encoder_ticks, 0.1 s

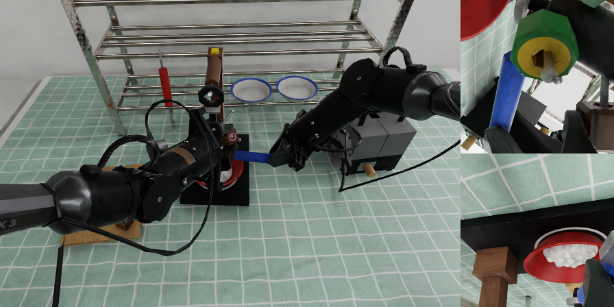R joints 19 111 -81 35 51 106, 388 -70 108, 16 52 -84, -96 28 0, 20. L joints -39 94 -47 -15 -26 -105, 383 25 168, 79 -50 -35, 50 19 85, 31. Camera 0 29 528, 69 -2 -72, -3 -100 -1
2264,3313,1122,2442,2623,3254,20,1610,3120,1513,1879,1754,853,31

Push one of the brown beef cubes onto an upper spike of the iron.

2261,3318,1116,2442,2632,3251,0,1610,3122,1514,1882,1752,850,38
